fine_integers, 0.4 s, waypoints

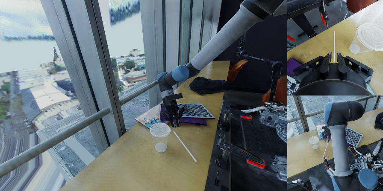R 574 36 75, -45 36 -82, 63 78 0, 20. Camera 393 509 481, 58 -71 -40, -79 -60 -10
57369,3581,7474,-8442,-24086,-2723,1972

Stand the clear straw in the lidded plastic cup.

54391,6092,2077,-8455,-24064,-2722,1971
